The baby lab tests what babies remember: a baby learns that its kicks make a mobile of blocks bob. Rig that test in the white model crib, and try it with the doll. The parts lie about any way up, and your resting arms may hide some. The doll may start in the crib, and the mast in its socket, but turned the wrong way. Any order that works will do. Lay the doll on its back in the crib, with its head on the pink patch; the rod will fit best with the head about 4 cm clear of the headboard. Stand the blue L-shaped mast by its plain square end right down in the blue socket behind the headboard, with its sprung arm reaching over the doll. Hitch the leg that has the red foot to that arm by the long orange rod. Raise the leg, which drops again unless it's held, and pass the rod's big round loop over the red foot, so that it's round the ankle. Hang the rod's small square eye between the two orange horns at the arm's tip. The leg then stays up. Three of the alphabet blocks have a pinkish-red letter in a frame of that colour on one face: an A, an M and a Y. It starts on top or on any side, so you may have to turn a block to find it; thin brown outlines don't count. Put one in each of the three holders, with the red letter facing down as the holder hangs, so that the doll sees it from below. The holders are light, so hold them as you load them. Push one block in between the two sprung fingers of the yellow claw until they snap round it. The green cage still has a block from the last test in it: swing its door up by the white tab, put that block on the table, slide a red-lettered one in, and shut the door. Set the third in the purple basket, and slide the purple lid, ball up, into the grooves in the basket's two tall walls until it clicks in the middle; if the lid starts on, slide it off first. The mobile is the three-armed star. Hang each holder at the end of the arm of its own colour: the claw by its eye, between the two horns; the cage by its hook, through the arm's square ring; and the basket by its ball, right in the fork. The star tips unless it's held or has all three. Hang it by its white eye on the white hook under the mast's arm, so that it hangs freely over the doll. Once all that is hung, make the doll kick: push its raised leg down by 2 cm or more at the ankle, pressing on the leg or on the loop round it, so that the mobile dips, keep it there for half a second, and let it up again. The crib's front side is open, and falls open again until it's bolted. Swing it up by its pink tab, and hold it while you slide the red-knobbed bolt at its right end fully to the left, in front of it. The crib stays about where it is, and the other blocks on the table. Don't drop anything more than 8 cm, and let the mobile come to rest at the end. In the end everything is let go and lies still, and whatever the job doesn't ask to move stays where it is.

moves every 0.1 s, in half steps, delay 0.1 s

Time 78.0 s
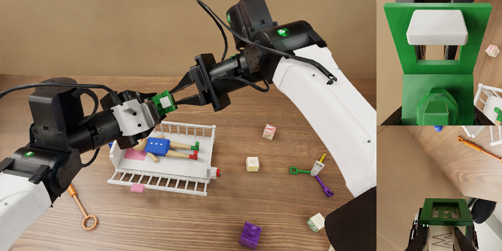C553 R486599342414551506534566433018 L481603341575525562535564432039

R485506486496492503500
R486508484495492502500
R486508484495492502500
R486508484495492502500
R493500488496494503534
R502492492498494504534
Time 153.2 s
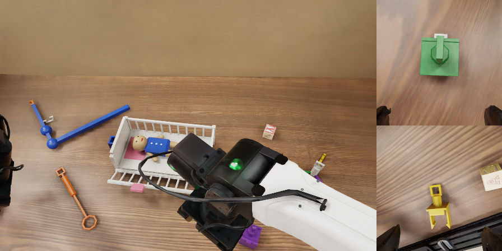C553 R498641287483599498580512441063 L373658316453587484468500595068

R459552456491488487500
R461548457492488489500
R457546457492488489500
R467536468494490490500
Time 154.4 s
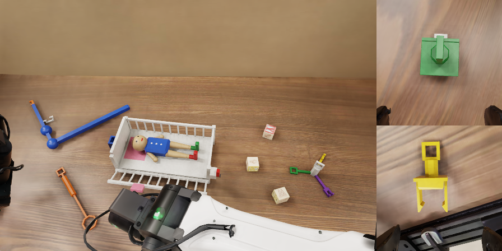C553 R486651275492599490588502453063 L373658316453587484468500595068

R476518482496494498500
R481516484496496498500
R481516484495496497500
R482516482495496497500
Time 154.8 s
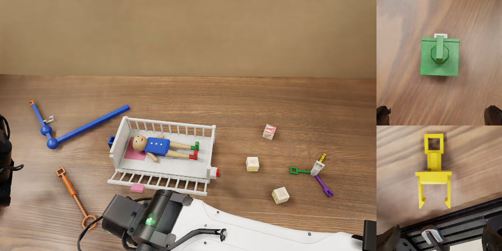C553 R484652273492599490589502455063 L373658316453587484468500595068

R479518479495494497500
R484516483495496497500
R486514487
R489514490
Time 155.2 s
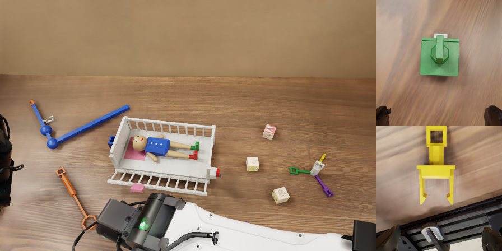C553 R482653272493599489590501456063 L373658316453587484468500595068

R491514491
R491514491
R491514491
R493510492
R494504495
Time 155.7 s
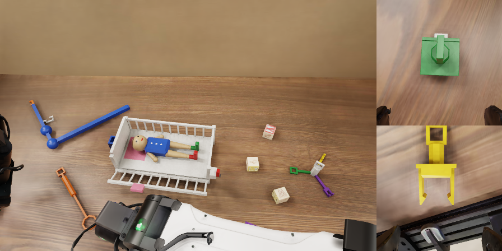C553 R482654271494599487590500457063 L373658316453587484468500595068

R496500498
hold
hold
hold
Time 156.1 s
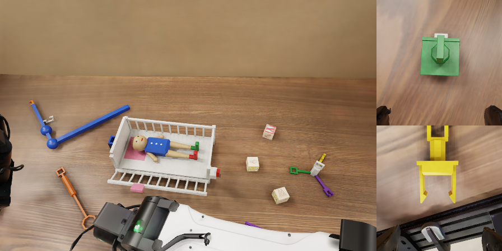C553 R481654271494599487590500457063 L373658316453587484468500595068

R504520495501498498500
R511540492501498494500
R515556487500498491500
R521564488499500488500
R520546492500500491500
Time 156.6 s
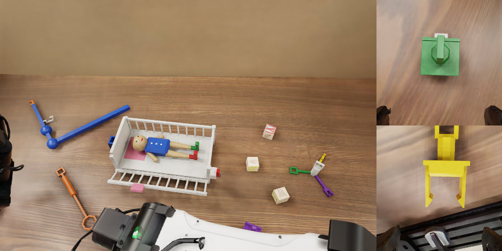C553 R479660270492599488591502458063 L373658316453587484468501595068

R519538494500502491500
R516536494501502494500
R518536495501500494500
R523536493500500491500
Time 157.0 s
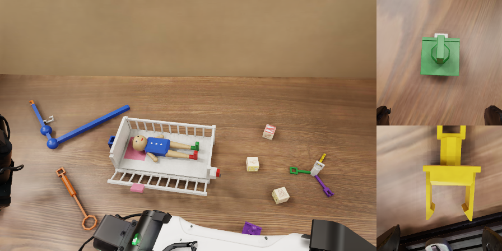C553 R478664269491599488590503457063 L373658316453587484468501595068

R521532494500500491500
R521532494502500492500
R518532495501500494500
R517530497501500494500
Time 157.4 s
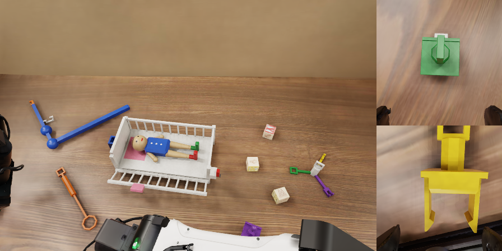C553 R477667269491599488590503458063 L373658316453587484468501595068

R516528499501500494500
R520524496501500494500
R522520495502500492500
R524516496500500491500
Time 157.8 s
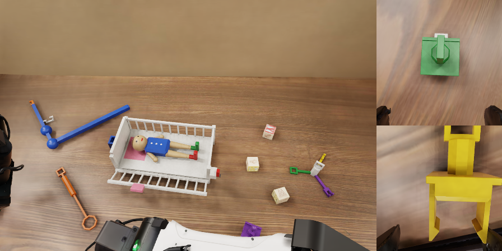C553 R477668269490599488590504458063 L373658316453587484468501595068

R523514498502502492500
R523514498502502492500
R523514498502500492500
R518510500501500494500
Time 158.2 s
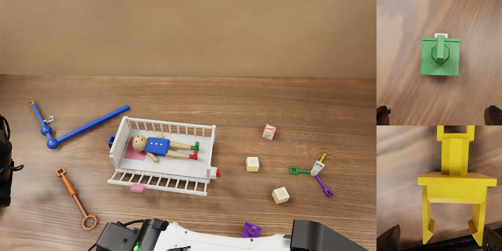C553 R478669268492599488590502457063 L373658316453587484468501595068

R512506503
R508504502
R505502503
hold
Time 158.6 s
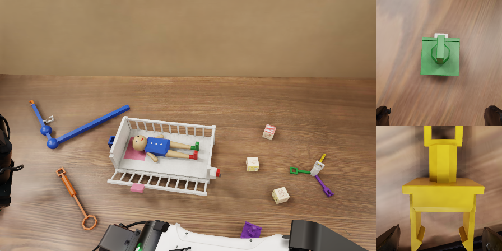C553 R479670268493599488590501457063 L373658316453587484468501595068

hold
hold
R499500502500500500463
R499498502500500500463
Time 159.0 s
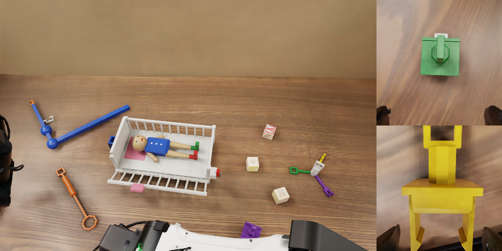C553 R479670269493599489590501457041 L373658316453587484468501595068

R499498502500500500482
R499498502500500500489
R499498502500500500489
R497498501500500500489
R495486502501500503490 L512494494501504498495
R489472504502500505490 L523490489502510496494
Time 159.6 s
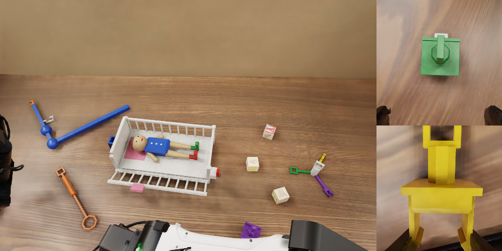C553 R479670269494599489590501457038 L374658316453587483468501595067

R492458507503498508490 L542480487504520491500
R493446510506498512490 L554474486506528487500
R497444510510494516490 L565474489506538483500
R503446512513490520490 L573478491506544478500
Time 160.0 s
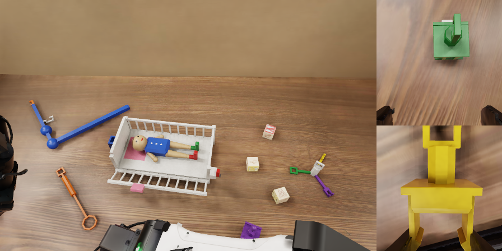C553 R481666268493599490591502459038 L383653313456590493481498598063

R506456514515488523490 L580482492505548476500
R511470514516486521490 L581482493503550475500
R507472517518484522490 L581484493503550475500
R506472516518482522490 L583484494503550475500
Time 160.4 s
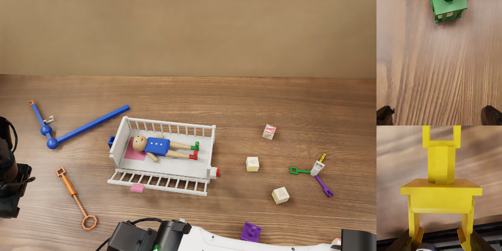C553 R482663270483598496593515466038 L395649311467594505503496600063

R506472516518482522490 L584484492504550473500
R506472516518482522490 L586484493506550474500
R506472516518482522490 L586484493506550474500
R506472516518482522490 L588484492504550473500
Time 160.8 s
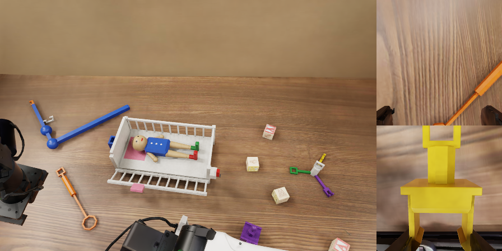C553 R483661272474596501593526474038 L407646309479597513523492597063

R506472516518482522490 L588484492504550473500
R506472516520482523490 L589484490506552474500
R506472516520480523490 L590484488507550472500
R506472514518480522490 L590482488505550471500
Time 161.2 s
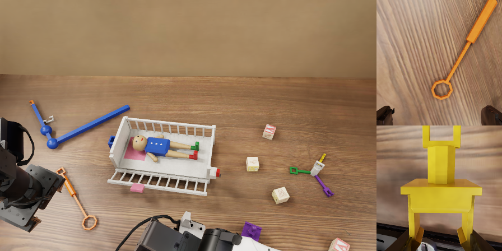C553 R483658274463593507591538484038 L420643306494598518545486588063

R505474513518480522490 L590482488505550471500
R502474510517480524490 L590480488507550472500
R504474506515478523490 L590476488507550472500
R502472505515478523490 L590474488507548472500
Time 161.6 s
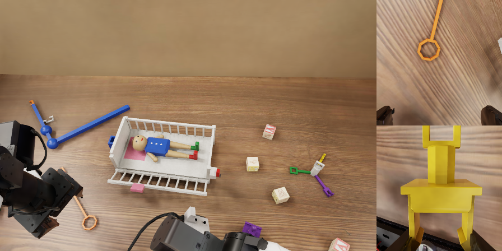C553 R485656277453587513588548495038 L434640302512598518563478575063

R500472504515478523490 L590472488507548472500
R499472502515476525490 L589468490510548471500
R502472501515476525490 L588466492510546471500
R502472501515476523490 L585462495510544471500
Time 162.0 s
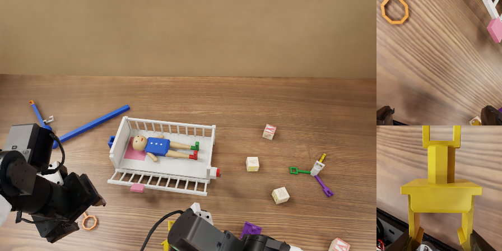C553 R485654279443581515582557507038 L447638299528595514576470558063

R500472500515476523490 L580462495510540471500
R498472499515476523490 L577458497511538472500
R499472497515474525490 L572458497510536474500
R499472497516474526490 L570458498512534475500
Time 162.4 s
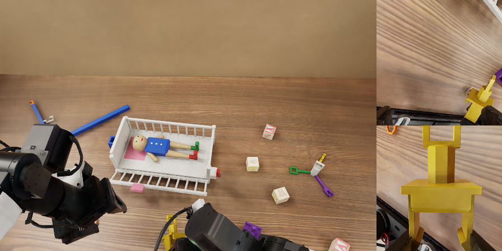C553 R486651282432572517574565519038 L459636296542591508582459539063

R499472497516474526490 L565460498510532476500
R500472496517474524490 L561462498509530478500
R500472496515472523490 L555462502508526479500
R499472493515474523490 L549468504507524481500
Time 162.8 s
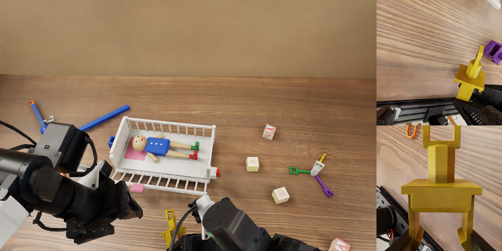C553 R487650284425564516566569529038 L466633293549587503583452528063

R496476489513476520490 L539472508507516486500
R495476487511478519490 L535472510507514486500
R496474489511480519490 L531472513507514486500
R498474490509482518490 L531472513507514486500
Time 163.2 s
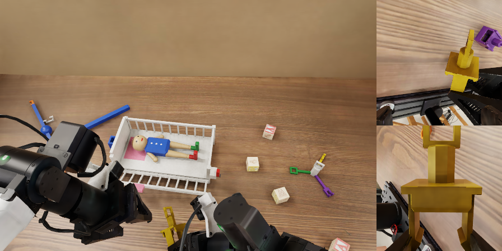C553 R487648285419557514558572538038 L471632292553585499583449522063

R496472489510482516490 L531474513509514486500
R494468490512480517490 L532472511509514486500
R495466493513480520490 L532472511509512486500
R495472491510484516490 L527474513508510488500
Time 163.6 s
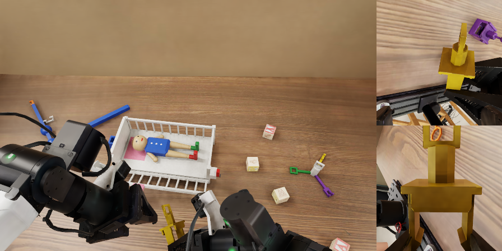C553 R486646285416553513552573543038 L473631291555584497583446518063

R498480486506486512490 L522476515507508490500
R496482485505488509490 L516478517506506492500
R497482488505490509490 L516478517506504492500
R498484490505492509490 L514478516506504492500
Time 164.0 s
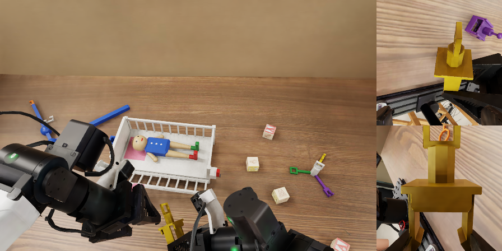C553 R486645285415551511550574546038 L474631291556583497582446516063

R498484490503492508490 L514478516506504492500
R497486492502494505490 L512484512503504493500
R498490495502496505490 L507492508503502495500
R499494497 L503496504
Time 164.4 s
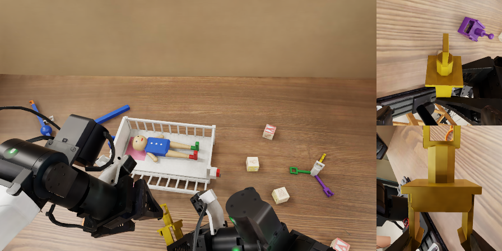C553 R486643284413548509546575548038 L476629293558581497581443514063

hold
hold
hold
hold
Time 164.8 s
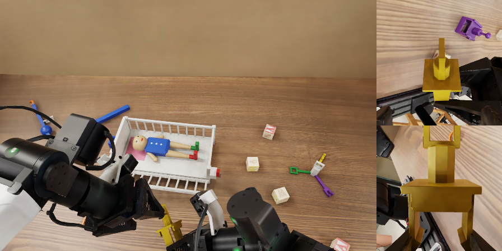C553 R486643284412547508545575549038 L476628293559581497580442513063

L505512498496500503500
L512526497492500503500
L517534497490498502500
L520544492488496503500
L517552484485496504500
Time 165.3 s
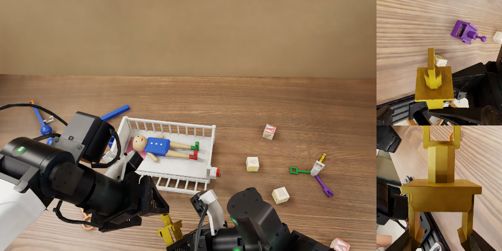C553 R486643284412547509545575549038 L480629295560580499579440510063

L516556481484496506500
L513554482483494507500
L511552483485494508500
L503546484485492508500
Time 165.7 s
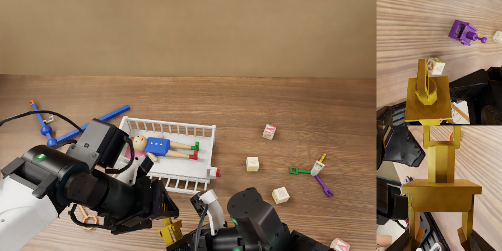C553 R486643284412547509545575549038 L484634294561579497579439510063

L498544486487492509500
L497542488488494510500
L497542488488494510500
L499544488491494509500
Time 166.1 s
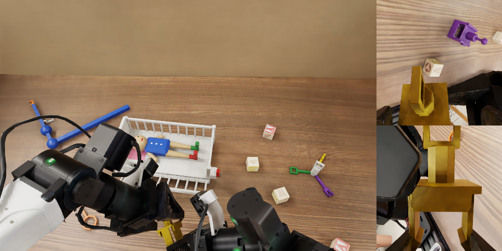C553 R486643284412547509545575549038 L486635294562579497578439511063

L500542491491494509500
L498540490491494509500
L496536489491494509500
L492534485489494508500
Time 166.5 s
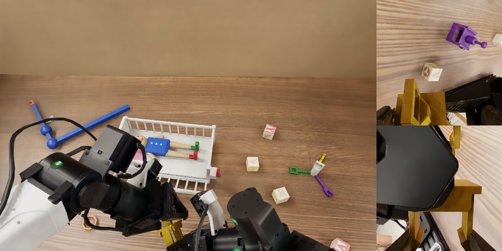C553 R486643284412547509545575549038 L487637295562578499578438511063

L490534484488494510500
L490534484488496510500
L490532484488496510500
L490532484489496508500
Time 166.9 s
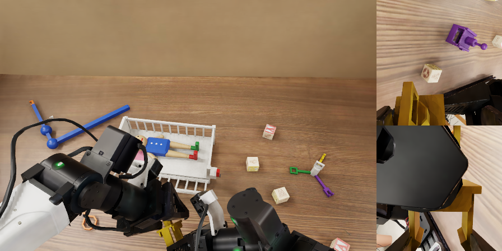C553 R486643284412547508545575548038 L487637295562579499578439511063

L490528484489498508500
L494518490493498505500
L496506498
L496502500
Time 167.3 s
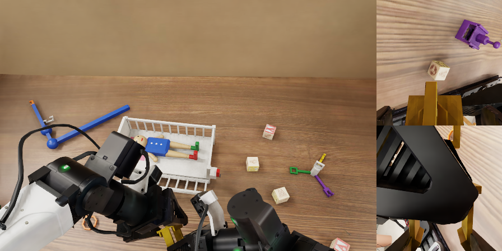C553 R486644284412547509545575548038 L487641293559580496580442515063

hold
hold
hold
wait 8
L500498500500500500464
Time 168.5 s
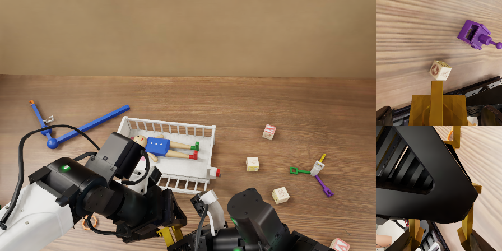C553 R486644284412547509545575548038 L486641293559581496580442515063

L500498500500500500464
L502498501501500498483
L502498501503500499489
L502498501503500499489
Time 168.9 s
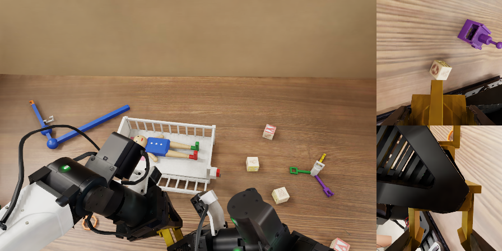C553 R486644284412547509545575548038 L486641293559581496580442516039

L499500502500500500489
L499500502
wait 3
R500498500500500500521
R500498500500500500521
R500500500500500500514
R502510496
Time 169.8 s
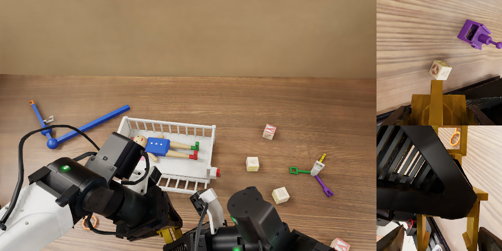C553 R486642284412546509545575549057 L486641293559581496580442516039

R511500496499502497500
R517490497502502501500
R523486498
R526492497
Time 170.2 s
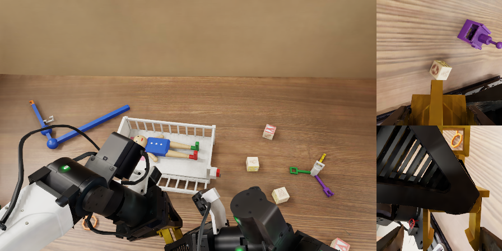C553 R487639285411545512544575549057 L486641293559581496580442515039

R520504492
R516506490497494496500
R517508488495494496500
R514504489499494497500
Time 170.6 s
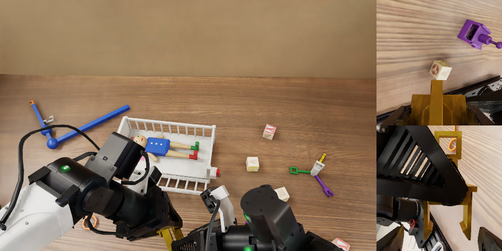C553 R491640285413547512547575547057 L486641293559581496580442515039

R512496488500492500500
R512500488498492499500
R512500488498492499500
R505498489500494500500
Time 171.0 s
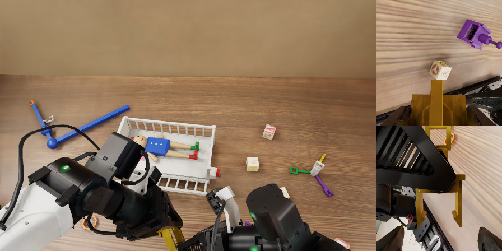C553 R493640284413548511547575546057 L486641293559581496580442515039

R502496492502494501500
R499498493502494501500
R499500493
R499500493
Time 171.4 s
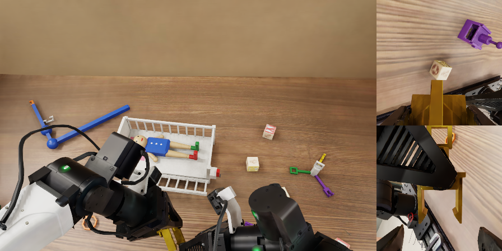C553 R493639284413547511547575547057 L486641293559581496580442515039

R499500493
R501502494
R500502496
hold
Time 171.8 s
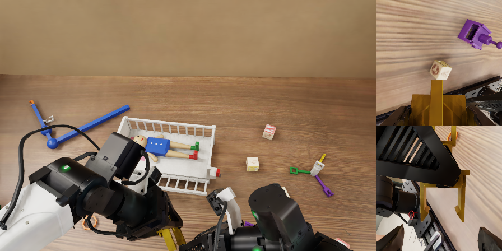C553 R493639283412547509545575548057 L486641293559581496580442515039

hold
hold
R511498505497504496500
R522494510495506496500
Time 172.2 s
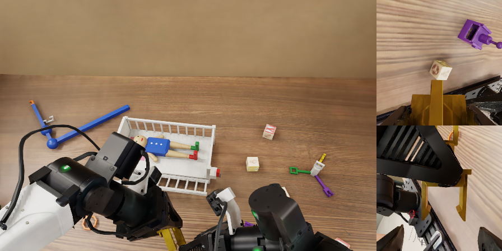C553 R495640283413549509547575546057 L486641293559581496580443515039

R543492521489512490500
R557494525486514489500
R566504525480514486500
R570510521479512483500
